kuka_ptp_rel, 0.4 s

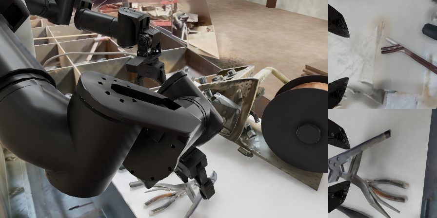R joints -46 -67 65 -106 73 -48 41, 400 -301 54, 28 6 -96, -20 98 0, 69. L joints -63 35 -77 -85 -26 -5 -81, 477 122 94, 0 -2 -100, -57 82 -2, 84. Camera 66 -740 641, 40 75 -52, 88 -47 0

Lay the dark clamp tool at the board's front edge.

R: PTP_REL {A1 5.10, A2 -5.17, A3 -4.52, A4 2.48, A5 1.48, A6 1.55, A7 -5.11}
R: GRIP(27.2)
L: GRIP(84.3)
